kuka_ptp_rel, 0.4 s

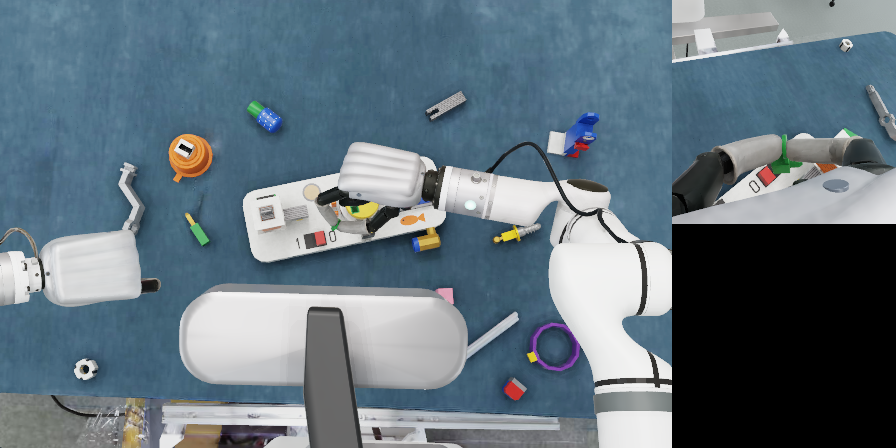R joints 83 -98 -39 -52 -80 85 54, 341 43 187, -60 56 -58, 48 83 30, 1, tips 1 99 114, -16 104 146, -14 79 81, -30 80 71, -46 83 61. L joints -51 -49 27 -69 137 91 -13, 252 314 222, -24 -5 -97, 21 -98 0, 25, tips 0 91 123, 20 116 146, 18 80 82, 34 81 71, 54 79 71. Camera 199 41 1120, 15 0 -99, 1 -100 0

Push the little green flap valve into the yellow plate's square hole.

R: PTP_REL {A1 -3.05, A2 -1.27, A3 2.33, A4 2.28, A5 1.28, A6 0.95, A7 14.18}
R: GRIP(0.0)
L: GRIP(30.3)
